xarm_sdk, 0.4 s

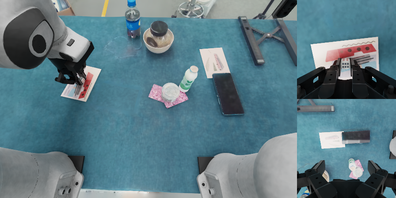R 327 -257 298, -1 -1 -100, -100 -1 1, 85. L 313 221 23, 0 0 -100, -94 34 0, 17. Camera 14 -20 492, 43 0 -90, 1 -100 0
right.set_servo_cartesian([326.9, -257.1, 298.3, 179.4, -0.8, -89.5])
right.set_gripper_position(849)
left.set_servo_cartesian([313.1, 220.9, 23.2, 179.8, -0.1, -110.0])
left.set_gripper_position(175)

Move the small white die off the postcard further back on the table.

left.set_servo_cartesian([315.1, 219.8, 40.5, 179.8, -0.1, -110.1])
left.set_gripper_position(0)
